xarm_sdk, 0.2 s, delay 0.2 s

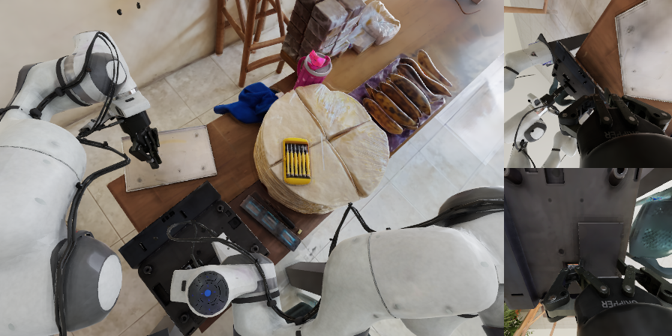R 165 118 104, -2 -1 -100, -92 -40 2, 78. L 537 184 205, -64 -11 -76, 73 -39 -56, 19. Camera 224 100 914, 28 -25 -93, -32 -93 15
right.set_servo_cartesian([164.9, 118.3, 103.9, 178.9, 0.1, -66.6])
right.set_gripper_position(745)
left.set_servo_cartesian([536.8, 183.8, 204.7, -143.6, 19.5, 75.4])
left.set_gripper_position(186)

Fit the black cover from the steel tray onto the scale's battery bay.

right.set_servo_cartesian([166.9, 119.3, 103.4, 180.0, -0.2, -66.3])
right.set_gripper_position(613)
left.set_servo_cartesian([537.4, 179.0, 197.1, -148.5, 20.6, 67.5])
left.set_gripper_position(192)
